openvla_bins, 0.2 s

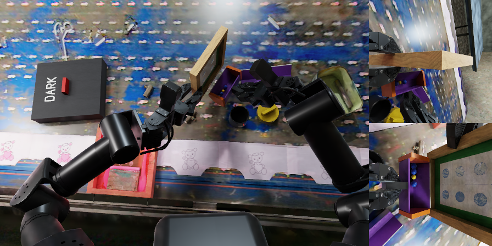R 194 -111 951, -48 -11 87, 53 -82 20, 14. L 36 -114 897, 50 -56 66, 84 49 -22, 24. Camera 1015, -8 -29 -95

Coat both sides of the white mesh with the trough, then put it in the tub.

124 126 129 128 128 128 0 128 128 128 128 128 128 0
